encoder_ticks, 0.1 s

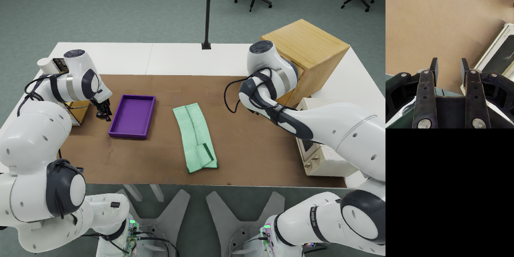R joints 24 -20 0 -121 -15 98 -3, 424 -259 296, 9 -26 -96, 51 -82 27, 34. L joints 5 -20 -1 -132 -1 108 91, 428 441 230, -2 -1 -100, -99 -11 2, 34. Camera -165 16 1008, 56 2 -83, 3 -100 -1
2327,1824,2047,667,1878,3158,2018,34,2102,1815,2035,550,2040,3278,3081,34

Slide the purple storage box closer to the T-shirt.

2309,1808,1997,680,1911,3152,1946,33,2090,1830,2036,492,2038,3367,3111,34
